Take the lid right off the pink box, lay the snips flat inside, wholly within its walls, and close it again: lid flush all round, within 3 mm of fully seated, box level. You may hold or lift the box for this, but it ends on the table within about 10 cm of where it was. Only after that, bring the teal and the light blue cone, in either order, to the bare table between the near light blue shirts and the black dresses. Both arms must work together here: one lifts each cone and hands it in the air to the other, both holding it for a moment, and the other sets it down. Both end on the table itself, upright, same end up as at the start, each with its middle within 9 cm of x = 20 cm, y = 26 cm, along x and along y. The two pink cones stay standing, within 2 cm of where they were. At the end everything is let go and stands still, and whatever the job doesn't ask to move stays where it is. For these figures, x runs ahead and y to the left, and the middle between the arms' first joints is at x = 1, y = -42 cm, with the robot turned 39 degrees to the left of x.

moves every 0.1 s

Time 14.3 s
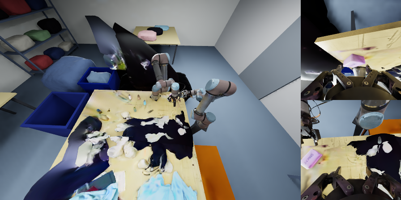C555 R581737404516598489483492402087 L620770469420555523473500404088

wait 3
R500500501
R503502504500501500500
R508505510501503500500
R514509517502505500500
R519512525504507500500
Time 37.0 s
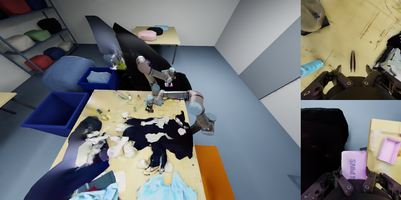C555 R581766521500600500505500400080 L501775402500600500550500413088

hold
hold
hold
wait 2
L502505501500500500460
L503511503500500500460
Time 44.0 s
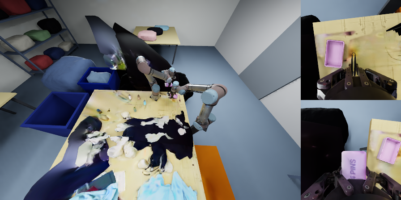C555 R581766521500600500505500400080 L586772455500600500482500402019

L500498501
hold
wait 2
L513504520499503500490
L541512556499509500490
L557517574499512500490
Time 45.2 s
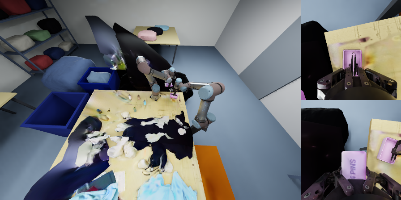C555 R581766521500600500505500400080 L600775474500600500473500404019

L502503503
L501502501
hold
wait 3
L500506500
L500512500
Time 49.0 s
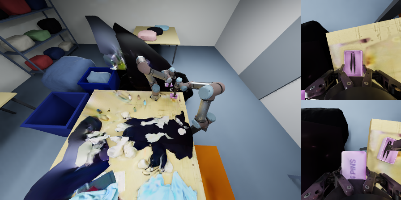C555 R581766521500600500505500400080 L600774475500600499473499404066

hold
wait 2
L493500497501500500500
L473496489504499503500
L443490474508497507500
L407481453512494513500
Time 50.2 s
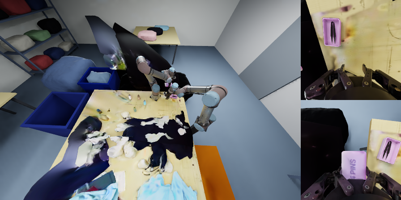C555 R581766521500600500505500400080 L561764452477596515481511402066

L420469415506491519500
L405455376505487525500
L429464400503490520500
L420451359502485527500
L442461388501488521500
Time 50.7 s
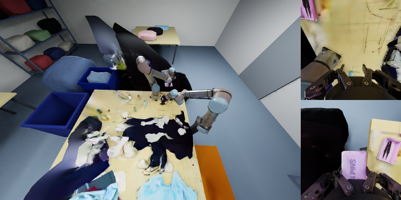C555 R581766521500600500505500400080 L535753420453587516489513401066

L440448348498484527500
L458460381498487520500
L462448346495483525500
L475460381495487519500
L484450352493483522500
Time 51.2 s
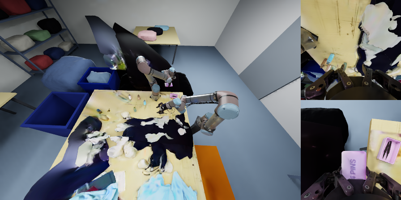C555 R581766521500600500505500400080 L520739380432573506502510400066

L492462387494487517500
L501455367491484519500
L504466400493487514500
L512462389492486515500
L518463394491486514500
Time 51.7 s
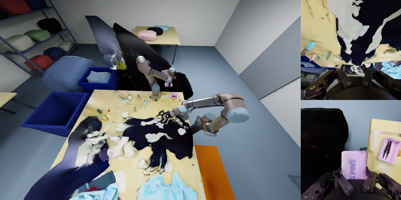C555 R581766521500600500505500400080 L519727345420560490515504401066

L519469409492488512500
L515477434494491508500
L511486459496494505500
L506493478498497503500
L503497489
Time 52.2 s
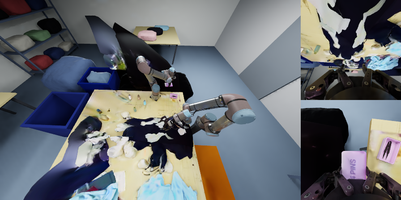C555 R581766521500600500505500400080 L523720326417552480524500403066

L502499495
L501500497
hold
hold
hold
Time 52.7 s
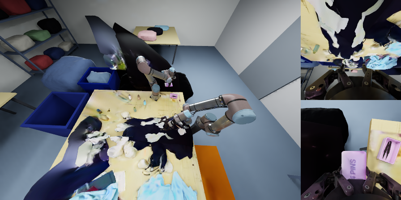C555 R581766521500600500505500400080 L524720325417551479524500403066

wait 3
R502501495500501500490
R510504483500504500490
R520509464500508500490
R528514442500513500490
R532518423500517500490
R531521408500520500490
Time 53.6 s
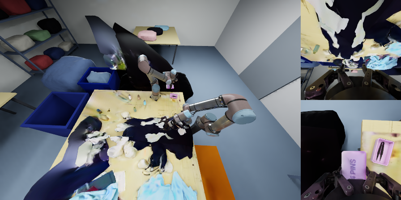C555 R587769509500600500496500400080 L524720325417551479524500403066

R525522401500522500490
R516522402500521500490
R508519413500519500490
R503515433500515500490
R500510455500510500490
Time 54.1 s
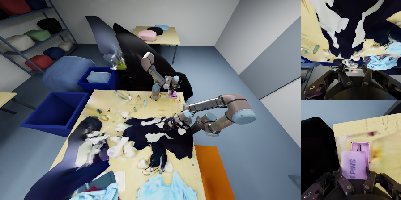C555 R591775482500600500476500403080 L523720325417551479524500403066

R499506474500506500490
R499503486500503500490
R500502494
R500501497
hold
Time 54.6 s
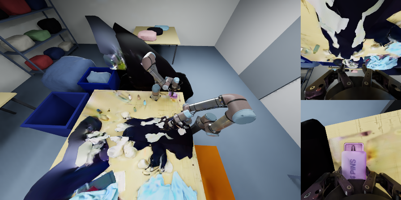C555 R591776477500600500472500404080 L523720325417551479524500403066

hold
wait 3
R504501499
R508503498
R512504497
R514503496
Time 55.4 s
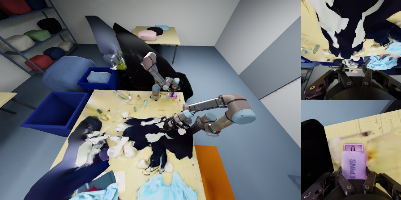C555 R592777477499600500472500404080 L523720325417551479524500403066

R515503496
R514503496
R513503496
R512503496
R509502497
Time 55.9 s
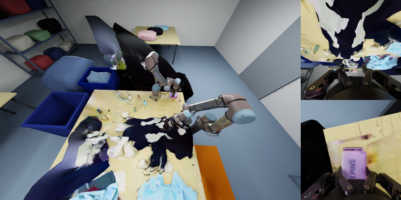C555 R596778475499600500472500404080 L523720325417551479524500403066

R508502498
R507502498
R506503498
R506503498
R506503498
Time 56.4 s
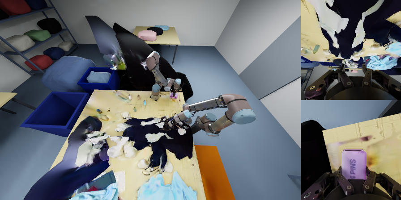C555 R598780475499600500472500404080 L523720325417551479524500403066

R506503499
R505503499
R504503499
R503503500
R502502500
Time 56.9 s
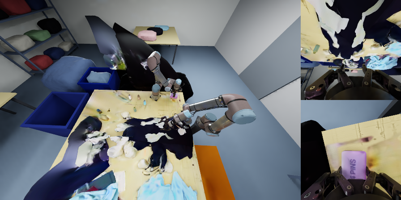C555 R599781474500600500472500404080 L523720325417551479524500403066

R501503500
R501503500
R500503500
R500503500
R500503501
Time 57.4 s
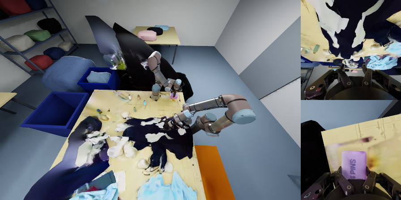C555 R599781474500600500472500404080 L523720325417551479524500403066

R500503501
R500503501
R500502500
R500502500
R500502500
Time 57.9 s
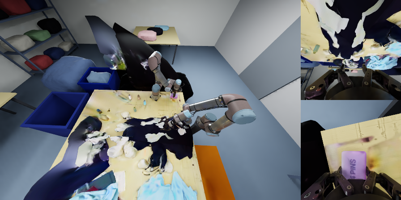C555 R599782474500600500472500404080 L523720325417551479524500403066

R500502500
R500503501
R499502501
R499502501
R499501501
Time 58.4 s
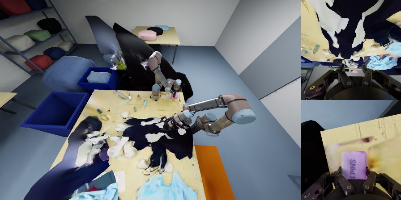C555 R600783474500600500472500404080 L523720325417551479524500403066

hold
hold
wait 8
R499501501500499500514
R499501501500499500508
R499495501500499500508
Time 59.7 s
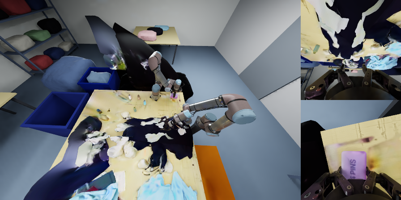C555 R600783474500600500472500404081 L523720325417551479524500403066

R499489501500500500508
R499483501
R501479500
R501476500
R501475500
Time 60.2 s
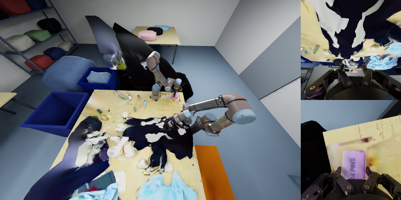C555 R599778474500600500472500404087 L523720325417551479524500403066

R501474500
R501475500
R501481500
R501487500
R500492500
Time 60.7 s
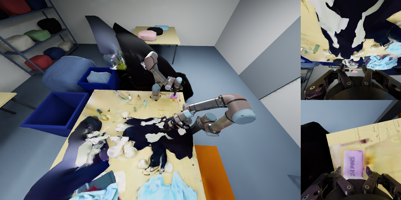C555 R599773474500600500472500404087 L523720325417551479524500403066

R500495500
R500497500
hold
hold
hold
